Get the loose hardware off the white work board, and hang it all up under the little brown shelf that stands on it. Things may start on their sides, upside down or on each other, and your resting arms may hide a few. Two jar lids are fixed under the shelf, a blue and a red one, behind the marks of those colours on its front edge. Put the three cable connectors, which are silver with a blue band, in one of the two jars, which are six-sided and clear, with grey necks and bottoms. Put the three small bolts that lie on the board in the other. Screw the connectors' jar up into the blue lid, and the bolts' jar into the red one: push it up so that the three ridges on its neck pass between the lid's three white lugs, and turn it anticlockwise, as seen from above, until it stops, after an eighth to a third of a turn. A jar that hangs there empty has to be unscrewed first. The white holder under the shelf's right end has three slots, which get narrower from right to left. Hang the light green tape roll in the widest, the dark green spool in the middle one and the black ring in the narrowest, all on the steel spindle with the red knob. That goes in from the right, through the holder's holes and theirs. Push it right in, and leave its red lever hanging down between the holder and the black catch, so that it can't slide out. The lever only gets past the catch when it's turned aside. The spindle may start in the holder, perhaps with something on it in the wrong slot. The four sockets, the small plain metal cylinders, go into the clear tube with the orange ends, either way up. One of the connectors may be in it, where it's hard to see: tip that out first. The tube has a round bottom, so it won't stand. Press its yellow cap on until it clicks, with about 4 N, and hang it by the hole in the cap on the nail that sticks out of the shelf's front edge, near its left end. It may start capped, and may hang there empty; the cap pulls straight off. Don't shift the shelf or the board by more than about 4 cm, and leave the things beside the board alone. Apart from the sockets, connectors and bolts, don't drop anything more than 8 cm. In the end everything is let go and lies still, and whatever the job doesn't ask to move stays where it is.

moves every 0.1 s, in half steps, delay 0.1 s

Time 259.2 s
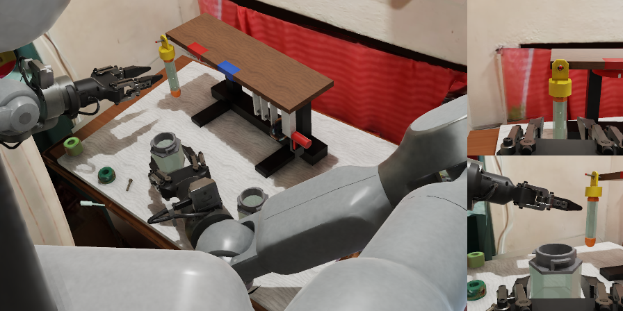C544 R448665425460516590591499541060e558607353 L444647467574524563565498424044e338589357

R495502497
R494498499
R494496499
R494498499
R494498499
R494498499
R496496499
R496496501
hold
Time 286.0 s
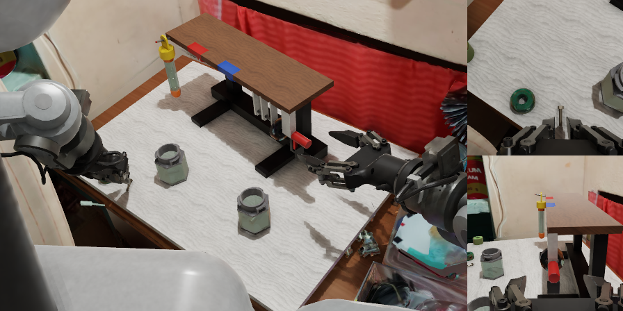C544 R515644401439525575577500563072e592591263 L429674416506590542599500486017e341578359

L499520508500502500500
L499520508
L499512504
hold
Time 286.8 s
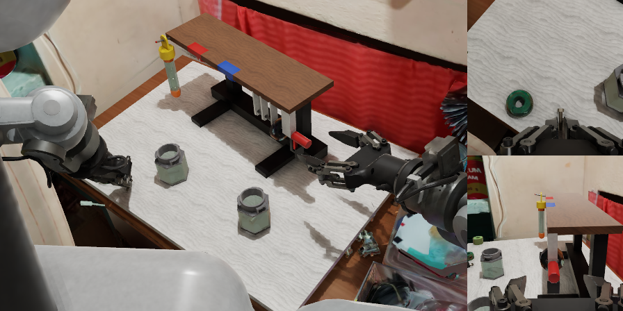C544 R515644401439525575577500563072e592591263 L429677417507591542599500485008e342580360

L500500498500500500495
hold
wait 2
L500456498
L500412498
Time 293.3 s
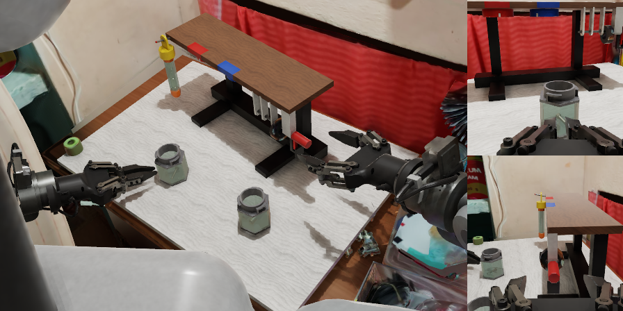C544 R515644401439525575577500563072e592591263 L444669418589522540541499409013e328590345

hold
hold
L504502501500500500540
L507502505500500500540
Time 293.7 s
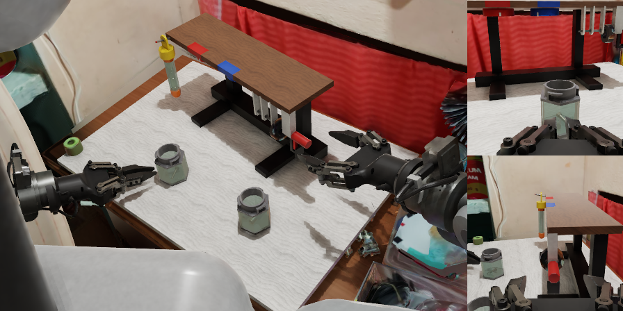C544 R515644401439525575577500563072e592591263 L444669418589522540541499409024e328590345

L511502504500500500540
L509502507502498500523
L516504507500498500511
L519506507
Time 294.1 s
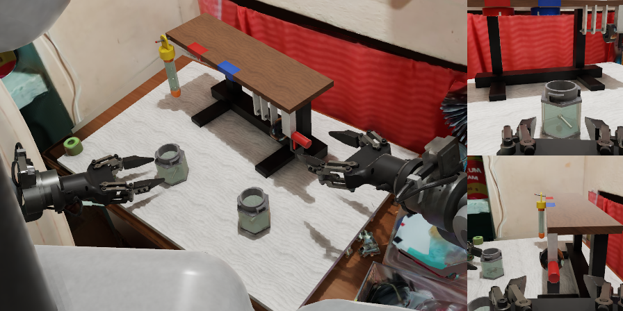C544 R515644401439525575577500563072e592591263 L446670419589522541542499409065e330591347

L522504510e510512512
L518506511e510514512
L520506511
L520506511
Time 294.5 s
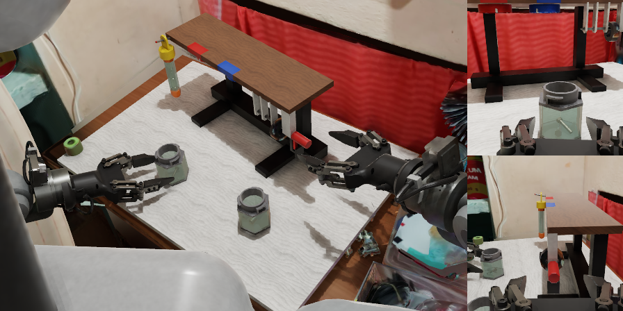C544 R515644401439525575577500563072e592591263 L451671421589522541542499409066e332592350

L520504509
L520504511
L511504506
L503502504
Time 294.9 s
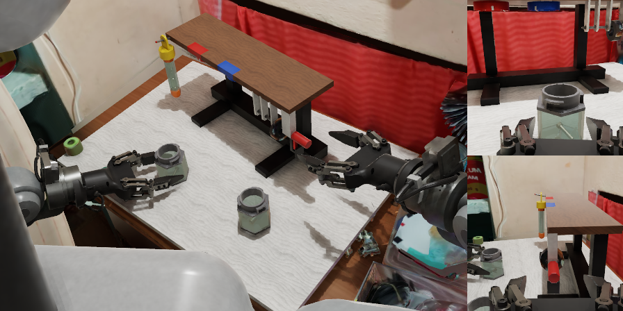C544 R515644401439525575577500563072e592591263 L454671422589522540542499409066e334593353

L498502502500498500494
L498502502500498500494
L500500498500500500487
L502500498500500500487
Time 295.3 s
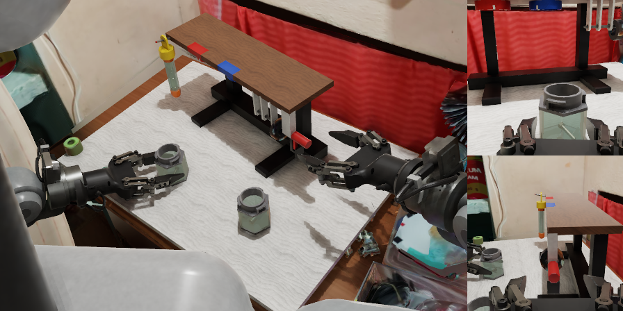C544 R515644401439525575577500563072e592591263 L454672423588522541542499409058e335593353

L502500498500500500487
L500500498500500500489
L500500498500500500494
L502500498500500500494
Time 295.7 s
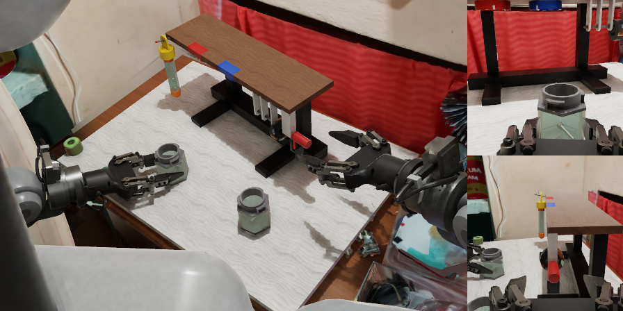C544 R515644401439525575577500563072e592591263 L454672423588522541543499410052e334593352

L502476498500500500494
L502450498500502500504
L502456502
L505478503
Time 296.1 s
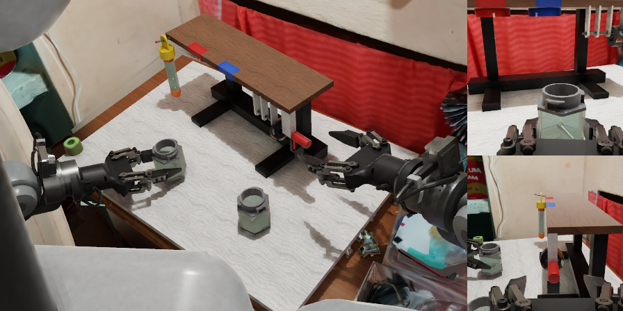C544 R515644401439525575577500563072e592591263 L454666423588522541542499409052e333591351

hold
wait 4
L505500519500498502500e510498512
L521498574499496504500e538494546
L542486639501492504500e577488580
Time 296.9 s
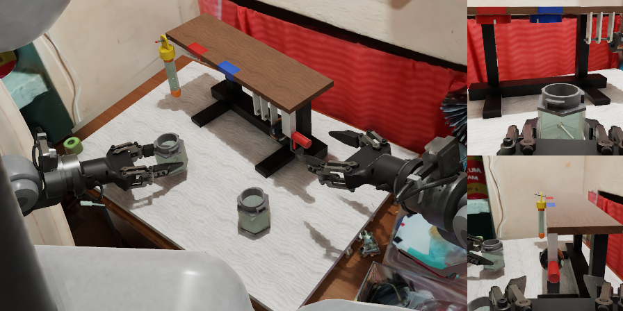C544 R515644401439525575577500563072e592591263 L456666428588524541543498410052e338590356

L566458681505490503500e606484595
L584434682504490501500e617480589
L585420654506490497500e608480571
L558438600505494495500e574486542
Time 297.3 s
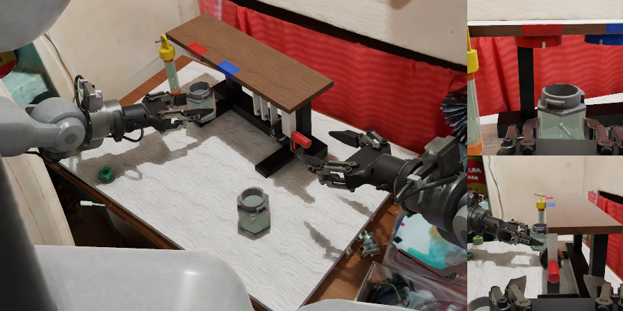C544 R515644401439525575577500563072e592591263 L474655460585523547548498412052e355587371

L518476544e529496515
L495500515
L495504505
L496504503
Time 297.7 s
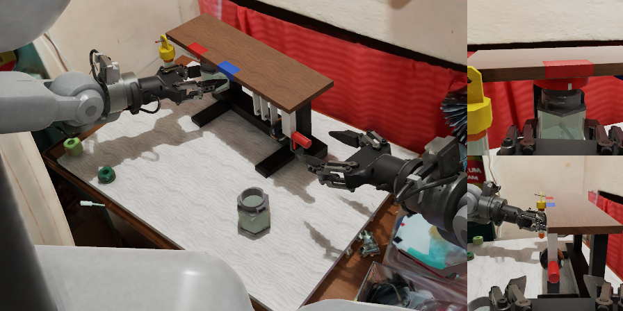C544 R515644401439525575577500563072e592591263 L477651466585522548549499413052e362586375

L496502503
L496502501
L496502501
L496502503
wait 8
L502496500
L502490498500502500500
L502484498500504500500
L502480500502504500500
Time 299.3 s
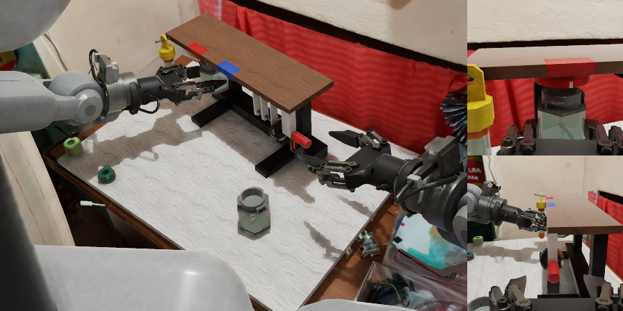C544 R515644401439525575577500563072e592591263 L476651465586522547548499412052e362586374

L499486504
L499492504
L498496502
L500496502
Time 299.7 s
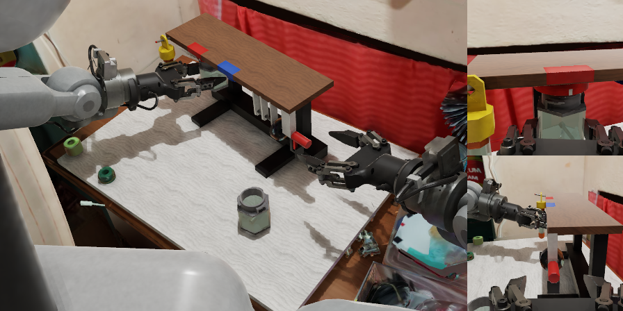C544 R515644401439525575577500563072e592591263 L476650466586522546547499412052e362585374

L500496502
L500496502
L500496500
L500496500
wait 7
L500496500
L502494502
L502492502
L500492500
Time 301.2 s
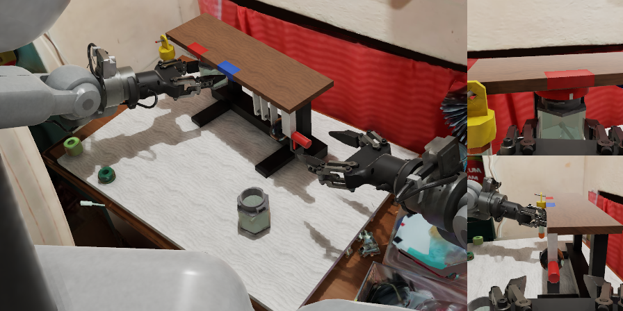C544 R515644401439525575577500563072e592591263 L476648466586522546547500412052e362584374

L500492500498498500500
L500492500
L502492500500498500500
L500490500
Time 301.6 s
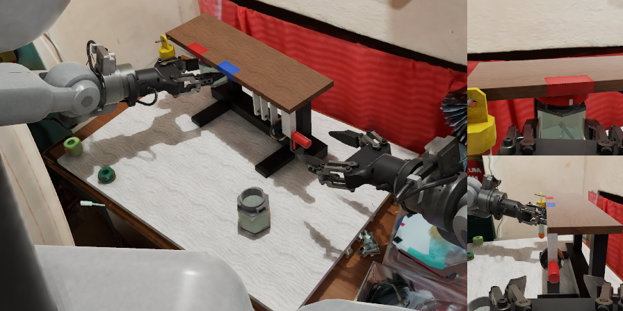C544 R515644401439525575577500563072e592591263 L476647466585522547548499412052e361583374

L500496500
hold
hold
hold
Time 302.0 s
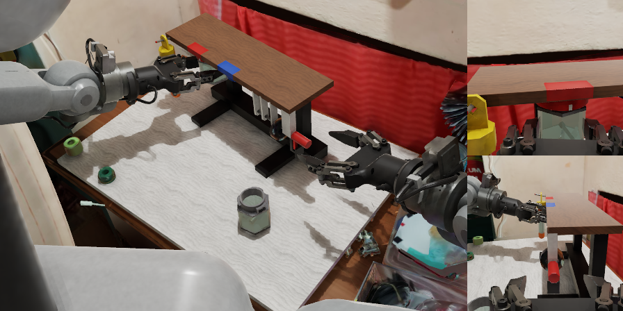C544 R515644401439525575577500563072e592591263 L476646466585522547548500412052e361583374

L500500500498496500500
hold
L500498498500494500500
L498498500500492500500
L500500498500490500500
